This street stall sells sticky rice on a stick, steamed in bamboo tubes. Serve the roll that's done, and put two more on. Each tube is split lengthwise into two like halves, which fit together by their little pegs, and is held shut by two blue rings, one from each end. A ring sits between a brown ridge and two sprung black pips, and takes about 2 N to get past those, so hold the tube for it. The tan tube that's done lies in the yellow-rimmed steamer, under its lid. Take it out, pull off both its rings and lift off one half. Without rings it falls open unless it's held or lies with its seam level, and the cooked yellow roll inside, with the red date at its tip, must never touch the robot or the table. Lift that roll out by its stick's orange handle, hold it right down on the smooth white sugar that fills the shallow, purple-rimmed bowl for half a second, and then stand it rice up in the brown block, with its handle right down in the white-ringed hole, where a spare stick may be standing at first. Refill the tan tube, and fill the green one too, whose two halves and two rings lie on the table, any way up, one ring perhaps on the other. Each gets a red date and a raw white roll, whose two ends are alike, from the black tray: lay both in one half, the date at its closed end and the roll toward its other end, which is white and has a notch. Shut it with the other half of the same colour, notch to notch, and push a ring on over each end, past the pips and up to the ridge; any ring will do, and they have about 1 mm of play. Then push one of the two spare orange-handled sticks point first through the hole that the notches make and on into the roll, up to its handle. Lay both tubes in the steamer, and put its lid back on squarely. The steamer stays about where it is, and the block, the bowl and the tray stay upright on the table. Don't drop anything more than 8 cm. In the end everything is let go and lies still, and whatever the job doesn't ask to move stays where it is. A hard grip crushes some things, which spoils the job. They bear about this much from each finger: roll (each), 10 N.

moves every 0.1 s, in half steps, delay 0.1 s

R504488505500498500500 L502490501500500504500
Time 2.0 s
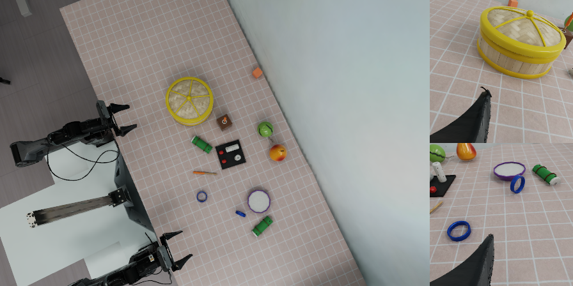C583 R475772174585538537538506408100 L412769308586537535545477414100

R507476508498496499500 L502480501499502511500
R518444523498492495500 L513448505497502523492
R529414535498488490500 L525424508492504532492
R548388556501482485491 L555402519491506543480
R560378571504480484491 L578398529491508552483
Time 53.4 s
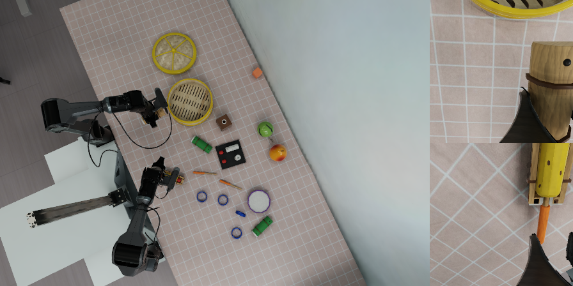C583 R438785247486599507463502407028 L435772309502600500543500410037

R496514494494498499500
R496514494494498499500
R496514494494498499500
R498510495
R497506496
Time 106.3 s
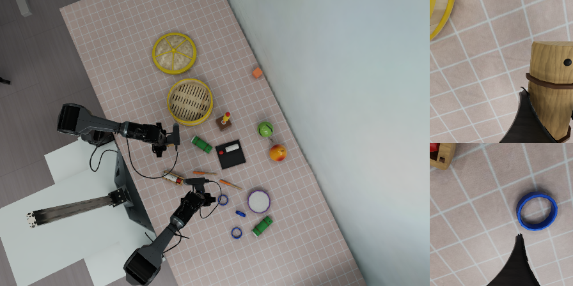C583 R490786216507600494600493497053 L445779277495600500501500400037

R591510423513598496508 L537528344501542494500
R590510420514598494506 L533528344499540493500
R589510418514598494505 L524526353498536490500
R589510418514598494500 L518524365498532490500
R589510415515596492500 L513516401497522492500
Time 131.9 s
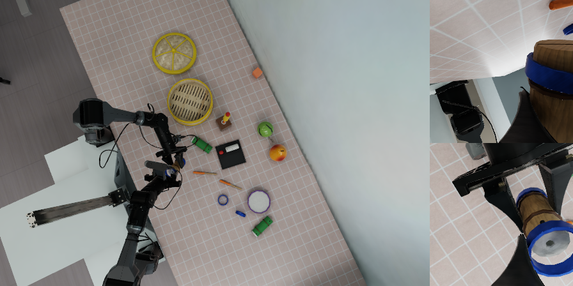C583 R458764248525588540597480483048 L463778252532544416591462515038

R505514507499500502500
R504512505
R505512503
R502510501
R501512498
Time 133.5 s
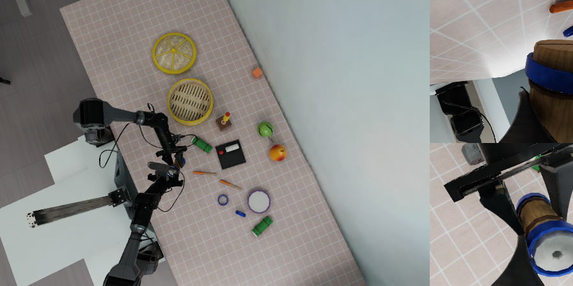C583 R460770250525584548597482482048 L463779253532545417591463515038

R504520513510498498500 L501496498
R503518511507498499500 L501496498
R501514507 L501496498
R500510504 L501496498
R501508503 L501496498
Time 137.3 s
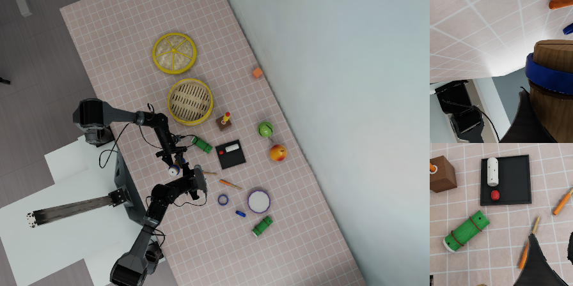C583 R495764243553583518518510402028 L463778252532544416591462515038

R593612467487588500500
R580610467487574495500
R567606469485562494500
R549574475488542494500
R534548482490528493500
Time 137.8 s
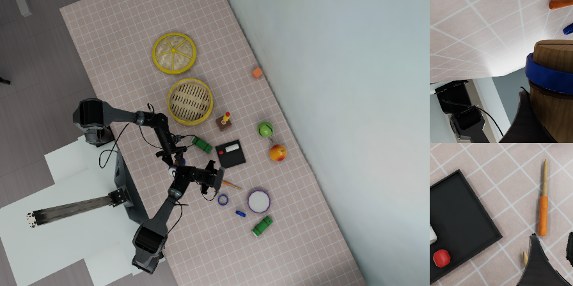C583 R509790239552584485470501405028 L463778252532544416591462515038

R521516486494516495500
R515496488496510494500
R513488489496506494500
R510488489496504494500
R510488489496504495500
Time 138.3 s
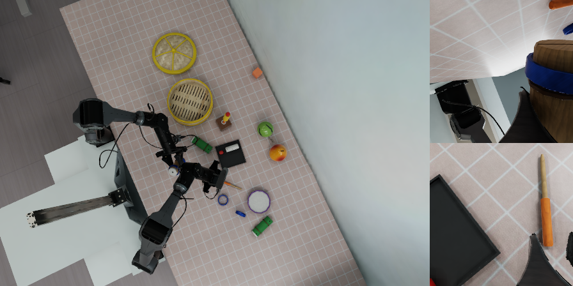C583 R510793239552583481465500406028 L463778252532544416591462515038

R510488489496504495500
R507490490497504496500
R505494494
R502496496
hold
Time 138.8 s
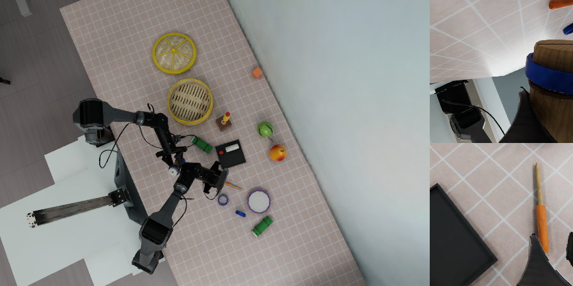C583 R511792237553582479464499407028 L463778252532544416591462515038

hold
hold
R505510498 L505502503503502495490
R510520494 L511502505508506488490
R519538489 L526502507517516475490
R525558486 L541498508525526464490
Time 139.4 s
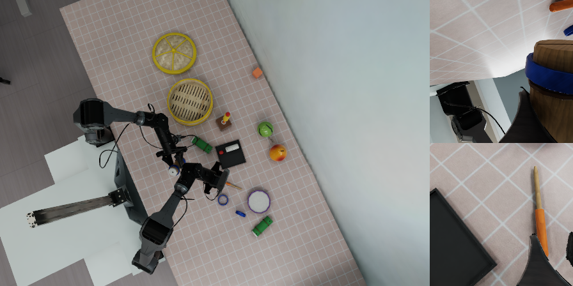C583 R513793236554581478463500407028 L464779253531546417590459511038

R527562487 L560496510532536451490
R525556490 L569496515538542443490
R516540495 L575498516544546437490
R509528500 L577498517546548436490
R502520501 L573498515544546440490
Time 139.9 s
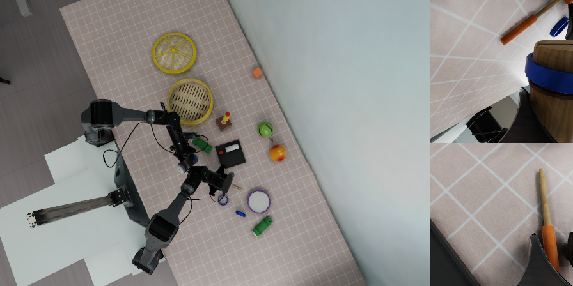C583 R518801234554581478462500407028 L477779256527556422568431475038

R499516502 L569496515542542445490
R497512501 L551496510531532457490
R497512501 L537494508523522469490
R497512501499496502473 L521492502512512481490
R497512501499496502473 L514492498506506488490
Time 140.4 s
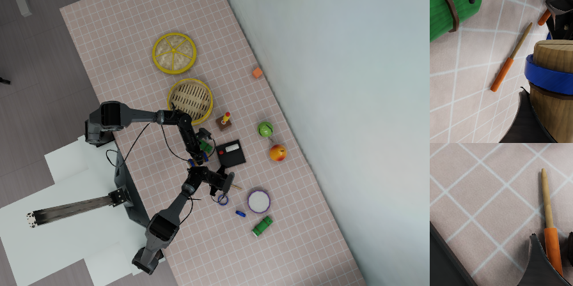C583 R518802234554581478463500407021 L486780259526564427543425450038

R497510501499496502488 L511490497505502491490
R497510501501498503492 L511490497504502493490
R496508500501498503492 L511490497504502493490
R496508498499500502492 L510488498504502493490
R496500498 L508490497501502494490
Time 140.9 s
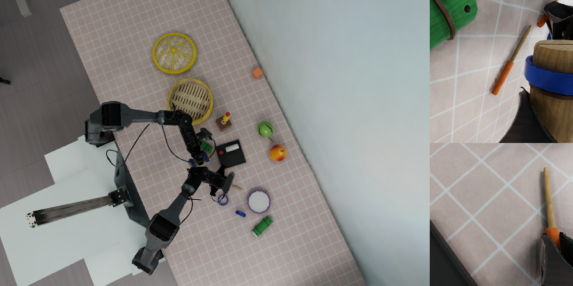C583 R518802234554581479464500407009 L487780259527564428541425448038

R495492497 L505492498
R495470497 L503494499
R494448499
R487418503504498500492
R482390504508496497492
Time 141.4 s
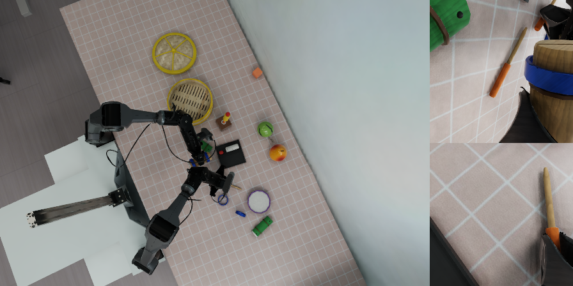C583 R517799233553582479465499406009 L487780259527564428539425447038

R471370512517492493492
R461364514524488492492
R442360517529482492492
R428356522533476492492
R412356527539470491492
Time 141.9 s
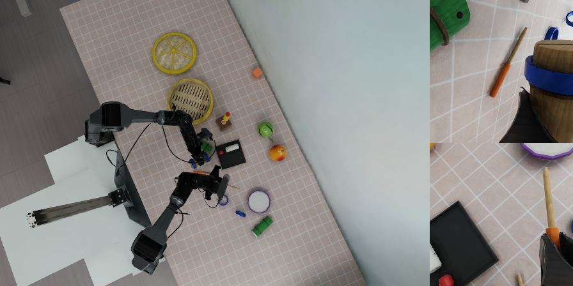C583 R510774235558582496473514405009 L487780259527564428539425447038

R400358528540464491492
R385372526539458493492
R374384525539454495492
R360420523532448499492
R349448519527444500492
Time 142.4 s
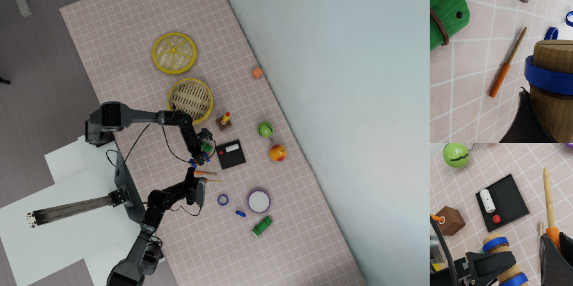C583 R490753240557576529498537407009 L487779258527564428539424447038

R349496514513442505492
R353528510504444509492
R369564505491450509492
R385584501484456510492
R416586502480466508492
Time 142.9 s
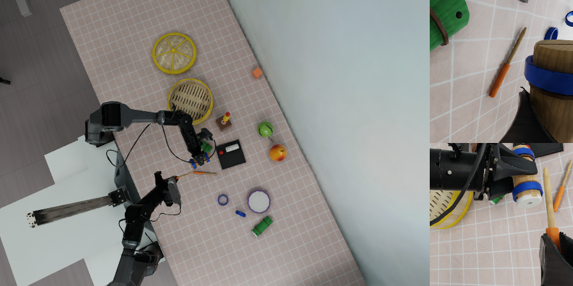C583 R459761240536580548532538413009 L487779258527564428539424447038

R441584506478474507492
R477558515485484503492
R502534521492492503492
R515508523
R519494521
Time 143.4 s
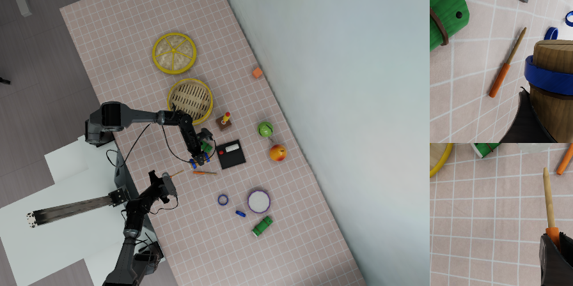C583 R454776241529587541541528413009 L487779258527564428539424447038

R511486519
R504482518506498501492
R499482515506498501492
R500482513506500501492
R500482513
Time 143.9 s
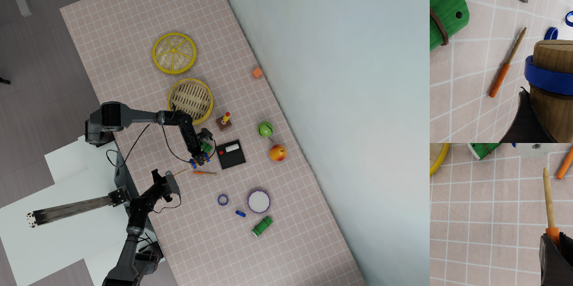C583 R456776242528587541541528413009 L487779258527564428539424447038

R500482513
R499486511
R499490506
R499494502
hold
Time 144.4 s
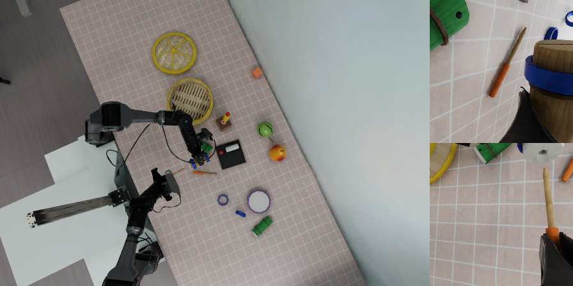C583 R456775243528586543541530414009 L487779258527564428539424447038

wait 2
R503496499
R506496501498500499492
R508494502
R511496501
R508500497
R505504496
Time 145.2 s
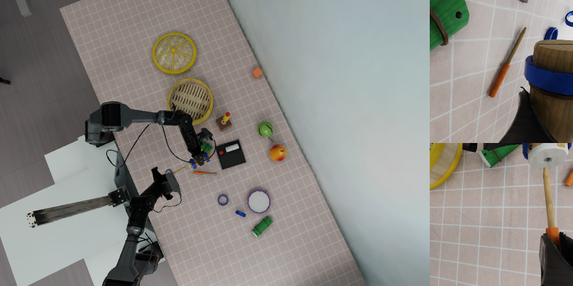C583 R457773245528585544541531414009 L487779258527564428539424447038

R503506495
R503506495
R503506495
R503506495
R503506495
R502506496
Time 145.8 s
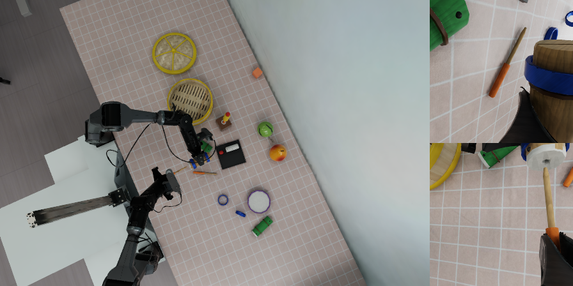C583 R457773244528586543541530414009 L487779258527564428539424447038

hold
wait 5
R501500503
R502500505503500499492
R504500506
R504498506
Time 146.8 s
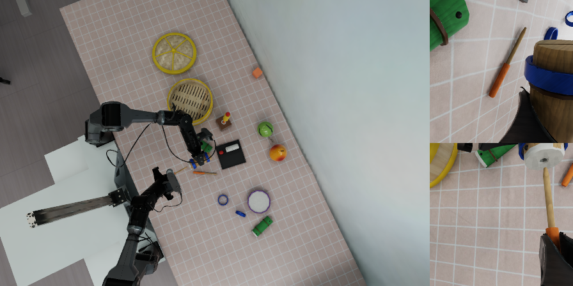C583 R457774244528586542541529414009 L487779258527564428539424447038

R504498506
R503496508
R501496507
R501496507
R503496508
R503496508
R505498507
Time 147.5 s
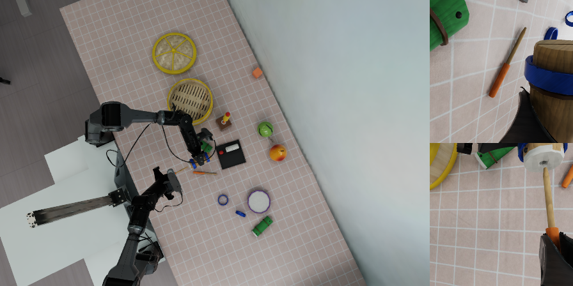C583 R458774245528586543541530414009 L487779258527564428539424447038

R508498506
R510498507
R509498509
R508498511
R510498512
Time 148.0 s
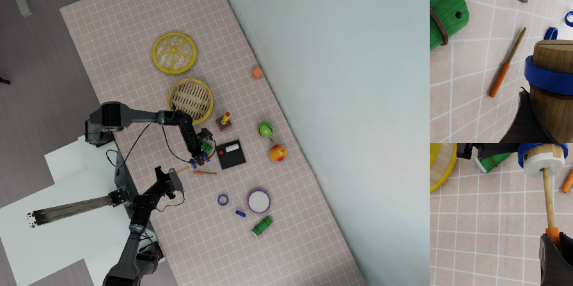C583 R460774245529586543541529414009 L487779258527564428539424447038

R507498508
R505498507
R502496505
R502496505
R500496504
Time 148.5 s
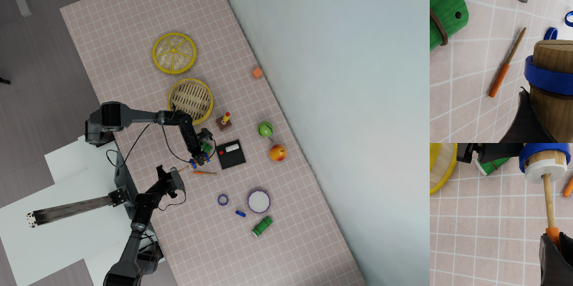C583 R461775246529586543541529414009 L487779258527564428539424447038

R500496504
R500496504
R500496504
R498496504
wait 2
R501498503
R500498504
R508500506502500496492
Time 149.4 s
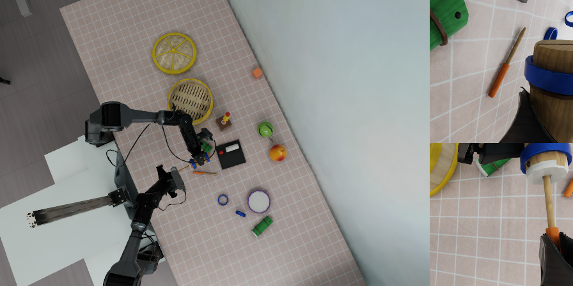C583 R461774247528586543541530414009 L487779258527564428539424447038

R514500507
R517502511
R519502512
R520502510
R520502510
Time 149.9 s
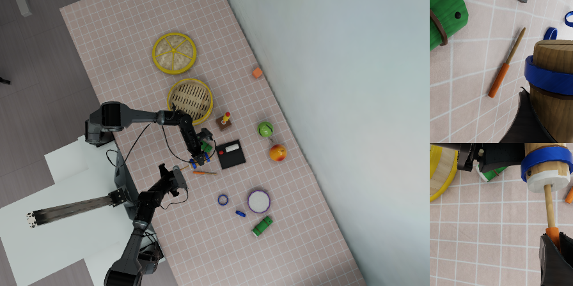C583 R464775248529585543541530414009 L487779258527564428539424447038

R516500508
R512500506
R506500505
R504498505
hold
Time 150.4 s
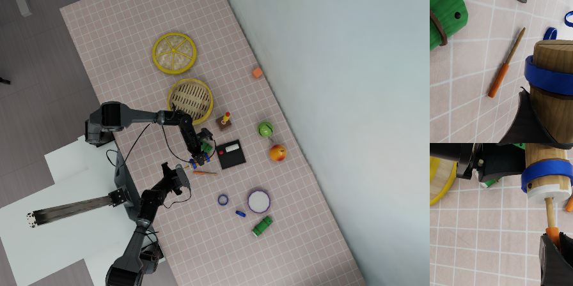C583 R466775249529585543541530414009 L487779258527564428539424447038

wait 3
R504498502
R505498503
R512498506
R518498509
R524498515
R527498514
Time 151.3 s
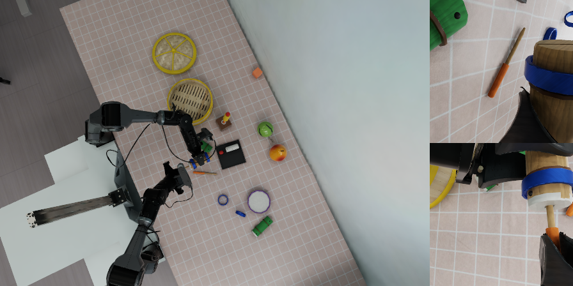C583 R468776250529585543541529414009 L487779258527564428539424448038

R527498514
R525498513
R521498511 L495502497
R519496507 L493502492
R515496506 L489500490
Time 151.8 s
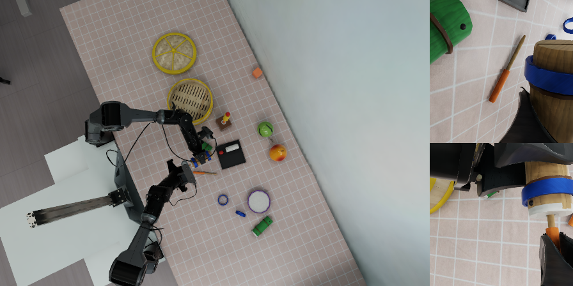C583 R471776252528586543542529414009 L489779260530564430540424448038

R514496503 L490500488
R514496503 L490500488
R514498503 L490500488
R514496503 L490500488
R514496503 L490500488
R513498502 L492500489
R513498502 L491502491
R513498502 L490502488
R511498501 L489502490
R510498503 L489502490
R510498503 L491502491
R510498503 L491502491
R508498502 L491502491
R508498502 L491502491
R506498501 L491502491
R506496501 L491502491
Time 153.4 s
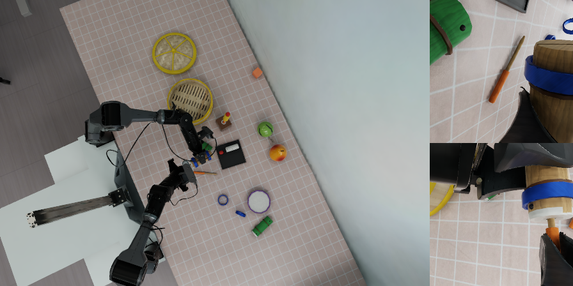C583 R472776253528586543542530414009 L489779260530564429539424448037

R506496501 L491502491
R506496501 L492502494
R504496502 L493502496
L496502500
hold
L497504501
L497504501
L497502501
L497504501
L497504501
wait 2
L497504501
R500498500501500498516
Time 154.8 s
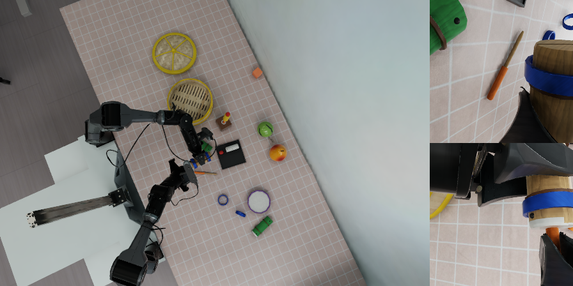C583 R472776253529586543540530414009 L488779259529564428539424448037

R500498500501500498516 L497504501
R499498502501500498511 L499504502
R495498502 L504502506
R495498502 L502502505
R496498503 L502502505
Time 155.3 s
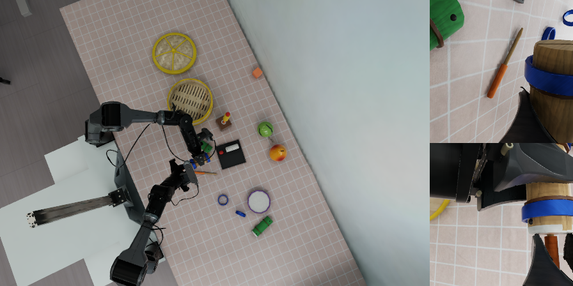C583 R473776253529585543540530413023 L488779258528564428537424447038

R492492498 L502502505
R488486494499498502500 L502502505
R485468481 L502502505
R480448469 L503502504
R499448454492500498500 L495496513504496502490
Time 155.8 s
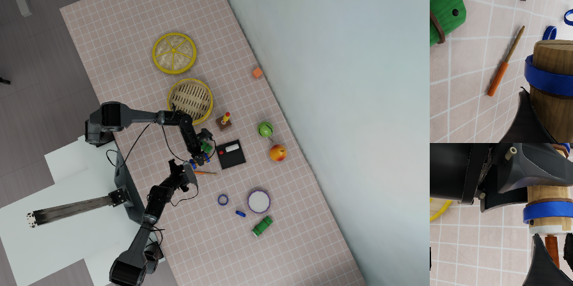C583 R473771252530584545541531414023 L486779257525564427539424448038

R518462439485500499500 L494490529504490502490
R549496422472500501500 L483480559509482505490
R573516414465498502500 L471470579512478506490
R589528406460496504510 L459466611521472511490
R596536401458494508510 L453466631526466515490
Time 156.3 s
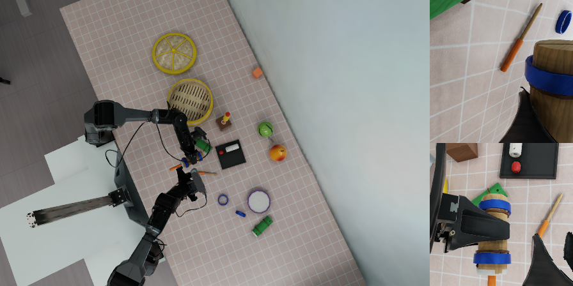C583 R489764241536586537542520412028 L476777263521569431547431445038

R597544395457492514511 L452472651529460517490
R596548392461490518507 L454478663533456519490
R590550391466488523509 L466484671536452518490
R585550391469486525507 L474488678537450519490
R578550392475482527509 L489494683539450520490
